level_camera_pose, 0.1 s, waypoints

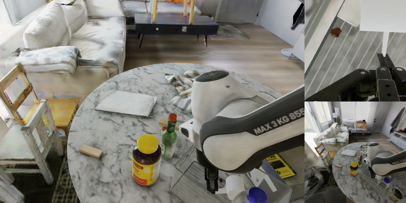R 200 538 290, 19 96 -19, -21 -15 -97, 2. Camera 569, 4 62 78, 100 -6 0
R550635322519596481479485403002

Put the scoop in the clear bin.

R550636322517597481481484403000
